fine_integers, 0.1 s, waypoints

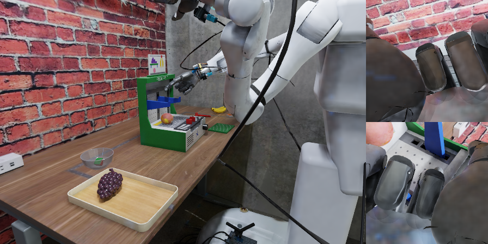R 587 74 279, 28 91 -31, -72 41 56, 45, tips -23 -129 249, -21 -184 250, -3 -137 150, 18 -140 143, 34 -152 127. L 420 376 557, 81 -37 -46, 58 39 71, 72, tips -55 125 240, -55 209 239, -19 146 142, 0 150 131, 19 159 122. Camera 42 970 418, 45 -85 -28, -88 -47 0
58703,7393,27875,-6673,19919,12481,4521,-2300,-12858,24922,-2070,-18402,25025,-341,-13729,15011,1830,-13980,14276,3399,-15169,12680,41986,37637,55659,12912,16102,3123,7180,-5452,12513,24013,-5516,20887,23921,-1906,14574,14191,-17,15045,13147,1893,15904,12230

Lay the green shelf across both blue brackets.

58723,7319,27959,-6691,19875,12441,4680,-2280,-12911,24913,-2035,-18304,25005,-341,-13728,15012,1826,-13987,14268,3396,-15174,12678,42672,36405,56007,13507,15896,3203,7485,-5447,12526,24014,-5508,20869,23922,-1906,14574,14190,-13,15039,13153,1893,15905,12230
